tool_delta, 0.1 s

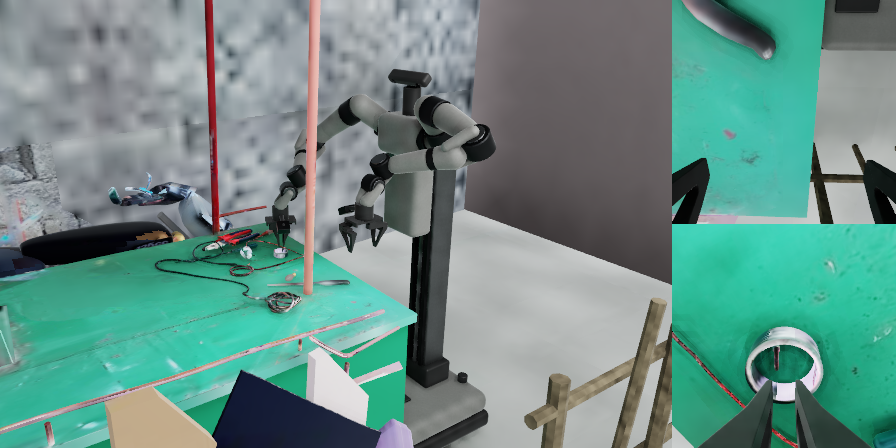R -191 769 1910, -1 100 -1, -98 -1 -20, 12. L 81 676 1657, -2 100 -1, 83 3 56, 89. Camera 817, 0 34 94, 100 0 0

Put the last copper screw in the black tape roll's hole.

R498496493501499500499 L499502502
